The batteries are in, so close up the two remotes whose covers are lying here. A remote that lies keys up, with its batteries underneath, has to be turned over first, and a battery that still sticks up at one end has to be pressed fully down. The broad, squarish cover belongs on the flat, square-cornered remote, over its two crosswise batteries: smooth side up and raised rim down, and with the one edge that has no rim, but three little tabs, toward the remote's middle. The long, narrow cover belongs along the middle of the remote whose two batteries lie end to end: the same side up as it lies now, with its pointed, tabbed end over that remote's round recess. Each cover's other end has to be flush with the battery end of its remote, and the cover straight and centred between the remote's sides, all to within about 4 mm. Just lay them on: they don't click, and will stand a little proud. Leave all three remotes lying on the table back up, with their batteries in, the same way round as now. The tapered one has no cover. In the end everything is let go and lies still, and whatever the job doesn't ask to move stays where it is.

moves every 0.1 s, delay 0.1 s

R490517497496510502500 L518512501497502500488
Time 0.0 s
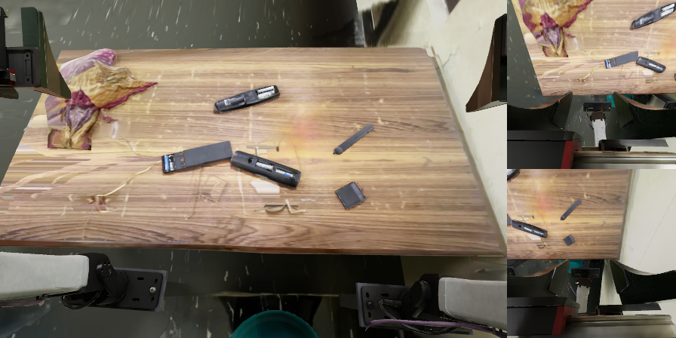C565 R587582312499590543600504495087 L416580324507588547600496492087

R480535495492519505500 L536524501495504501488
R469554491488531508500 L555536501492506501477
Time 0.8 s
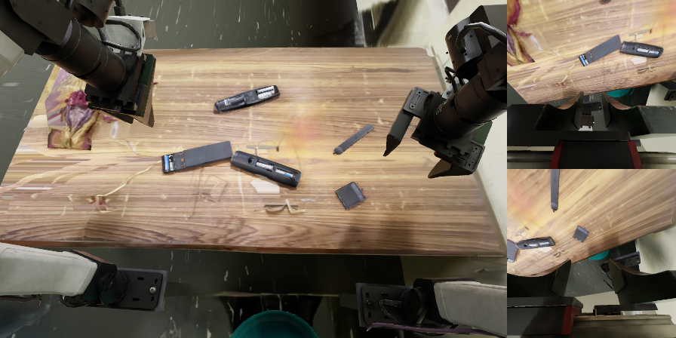C565 R566618304500599513580507441080 L450601323512595529596496473034

R461568498488548507500 L565545505492501502484
R464563498491536506500 L565545504492502502477
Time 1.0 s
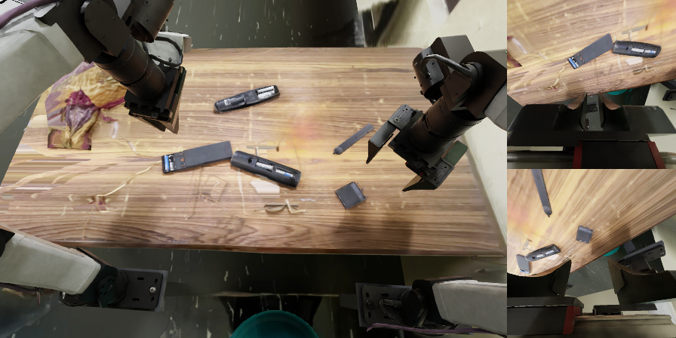C565 R561628303500600506565505424079 L461609323511597523595496470019

R467555499496526505500 L566543505492502501486
R477532502500516504500 L568539506492503501495
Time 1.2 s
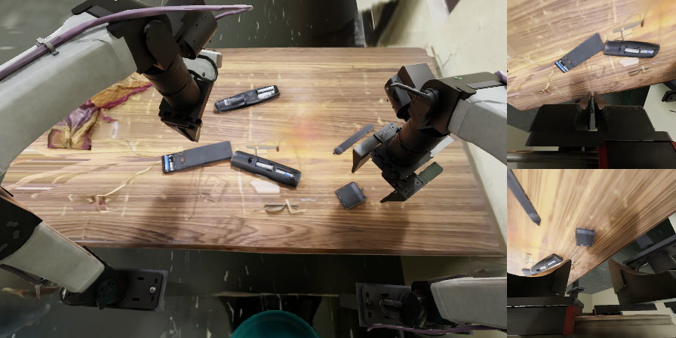C565 R556639301500600501552501414079 L471618322509598516594496467002

R485515504501510503500 L569537506493503500500
R492504504500507502500 L569538503493503499500
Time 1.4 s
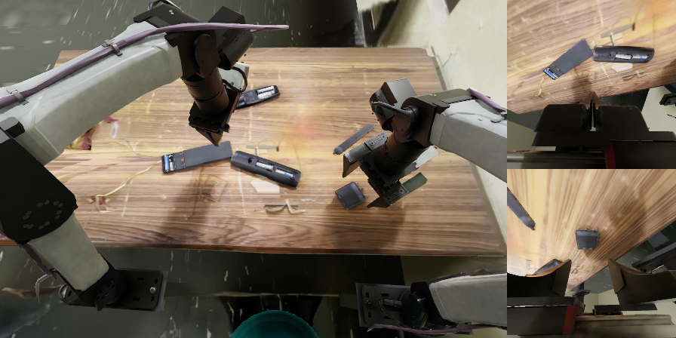C565 R552644302499600502546502411079 L482625323508599512593497464000

R495503498498505502500 L568541499492502499500
R496502494496503501500 L559538497494501499500
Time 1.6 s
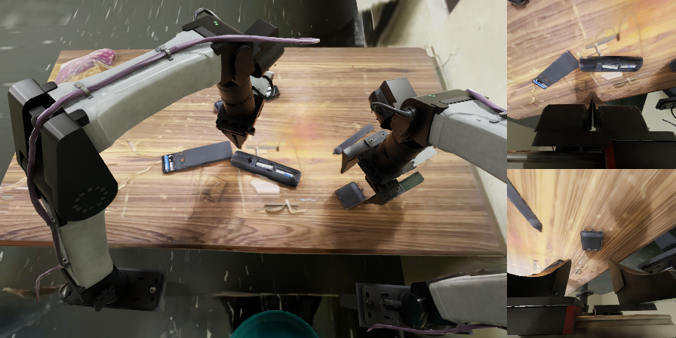C565 R552644304498600504544505410079 L493632325509599510592496461000

R496502493496502501500 L551534496495499500500
R497502492496501501500 L529520494496498500500
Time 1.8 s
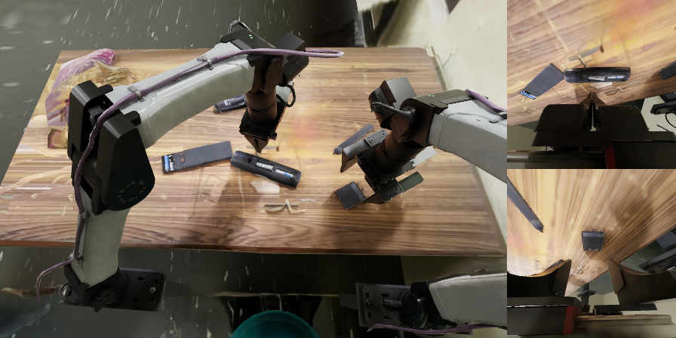C565 R551644304498600504542505410079 L503639325509599508591495459000

R498501493496501501500 L515507495497497500500
R500501493497500501500 L502500493497497501500
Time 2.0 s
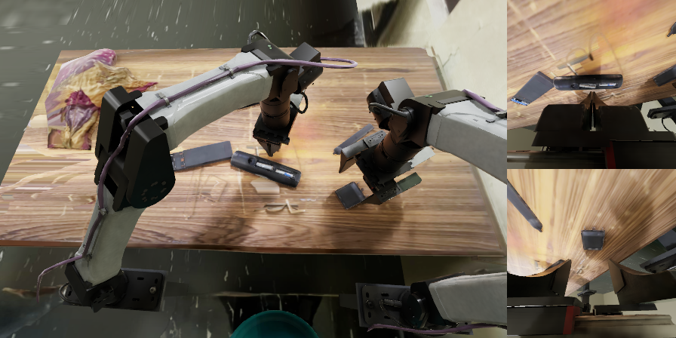C565 R551645304497600504542505409079 L508643325509599507591494459000

R501501494497500500500 L501498495497498500500
R502500494 L500499495497499501500
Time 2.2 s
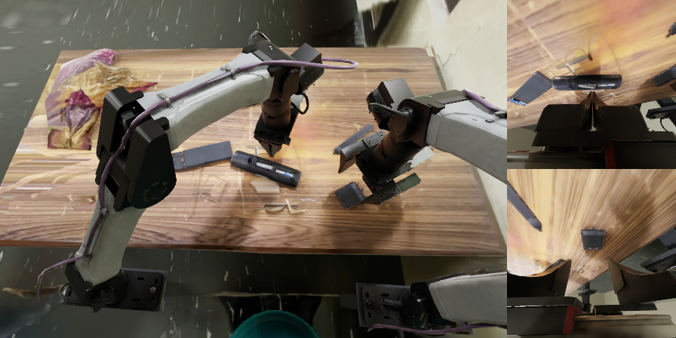C565 R550645303497600503541504409079 L509643325510599507592494460000

R502501495 L500499495497499501500
R502501496 L499500494497499501500
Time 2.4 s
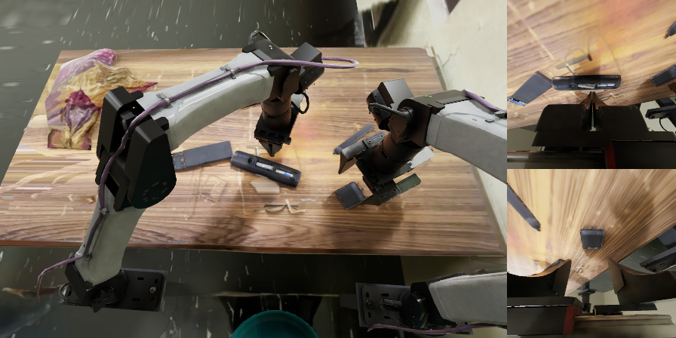C565 R550645303497600502541503409079 L509642325510599508592494460000

R501501498 L497503493497499502500
R501501498 L496504493497500502500
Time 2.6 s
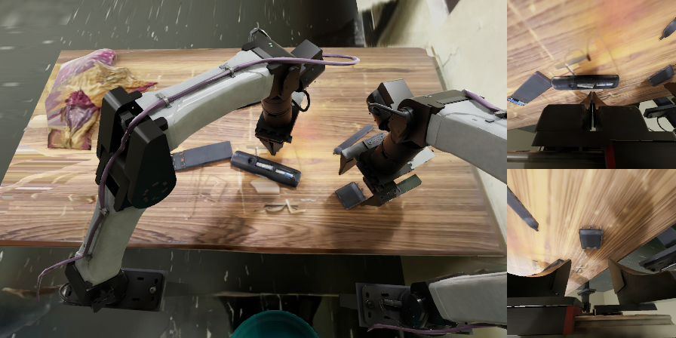C565 R550645302497600502541503409079 L510641325511599508592493461000

L497504495498500502500
L498504496
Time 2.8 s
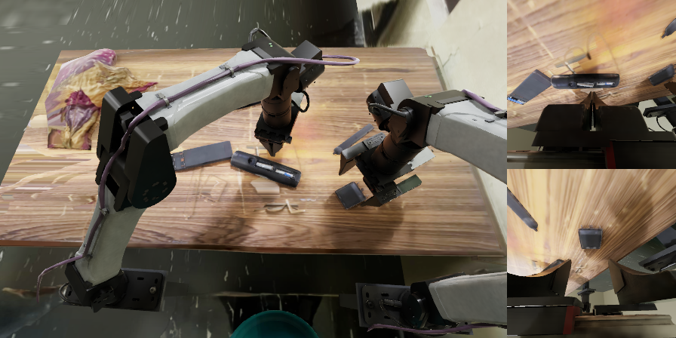C565 R550645302497600501541502409079 L509641325510599507592493462000

L498504497
L499502498
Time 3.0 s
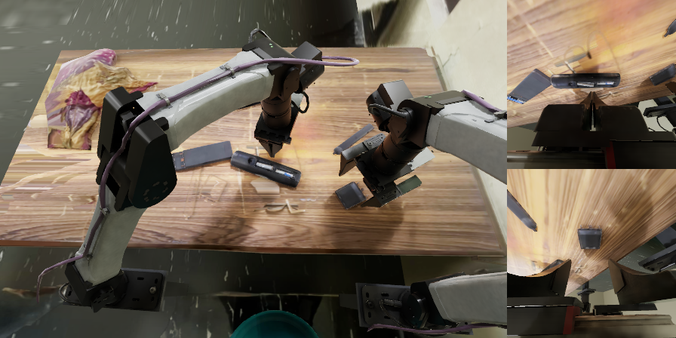C565 R550645302497600501541502409079 L509642324510599506592493462000

L499501498
L499502498
